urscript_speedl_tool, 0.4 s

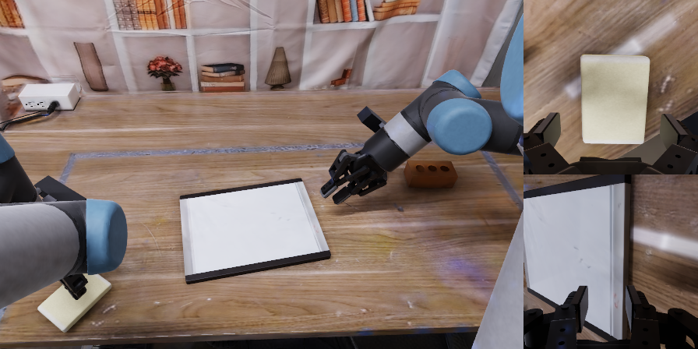R 147 571 521, -65 74 -14, 73 67 15, 32. L -334 577 331, 0 100 0, 84 -1 -54, 85. Camera 646, 0 71 71, 100 0 0

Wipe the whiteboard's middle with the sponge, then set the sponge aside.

speedl(in_tool([0.000, 0.000, 0.000, 0.00, 0.00, 0.00]), a=5) # right
rq_move(159) # right
speedl(in_tool([0.003, 0.003, 0.023, 0.00, -0.01, 0.00]), a=5) # left
rq_move(0) # left
